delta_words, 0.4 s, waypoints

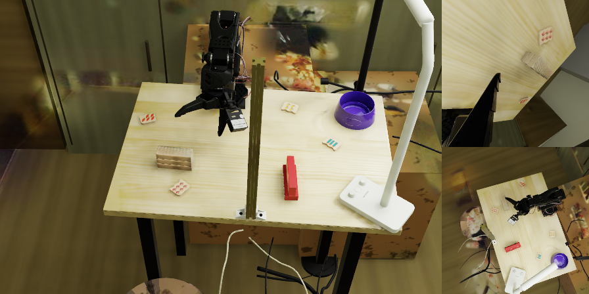R -21 916 884, -6 89 -45, -83 -29 -47, 106. Camera 991, 0 74 67, 100 1 0

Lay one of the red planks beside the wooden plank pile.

R right 27 up 4 near 29 tipaway 3 ccw 29 tipleft 10 close 72
